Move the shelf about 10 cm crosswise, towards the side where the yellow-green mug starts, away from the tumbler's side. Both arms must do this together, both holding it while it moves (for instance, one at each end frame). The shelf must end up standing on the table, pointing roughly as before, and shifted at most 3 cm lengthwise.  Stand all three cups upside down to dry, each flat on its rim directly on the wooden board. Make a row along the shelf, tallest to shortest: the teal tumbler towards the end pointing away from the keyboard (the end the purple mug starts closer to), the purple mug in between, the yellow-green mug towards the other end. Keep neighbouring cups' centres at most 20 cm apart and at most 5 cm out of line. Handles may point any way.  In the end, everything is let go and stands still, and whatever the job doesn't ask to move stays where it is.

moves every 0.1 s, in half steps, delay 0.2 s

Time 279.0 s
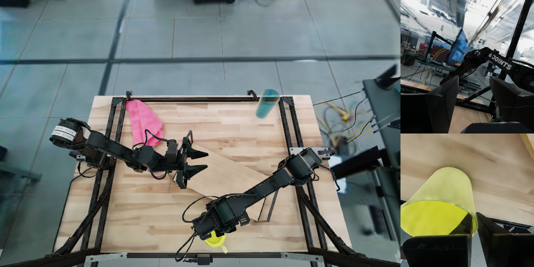C565 R522714243510594467595500531005 L507659299597475502494469405043

R502504502
hold
R500500500
R500496500
R498476509501498506496
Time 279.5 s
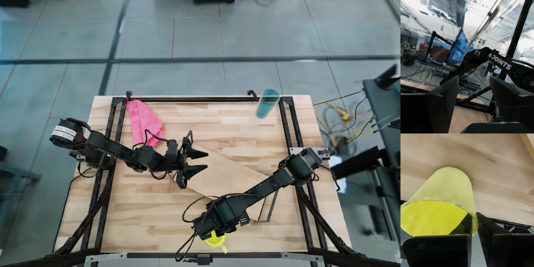C565 R522714243510594467595501531005 L507659299597475502494469405043

R495456517500496510496
R486434545500488533496
R480420573501480555496
R489414588504474573496
R500410592509474578496
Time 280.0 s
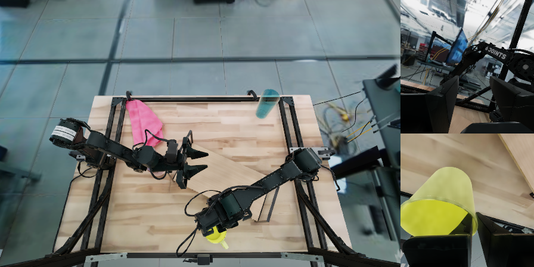C565 R520702251494594468591519538005 L507659299597475502494469405043

R518408582512478581496
R529406576512480581496
R537406566512484583496
R543406561510488584496
R542410557510494584496
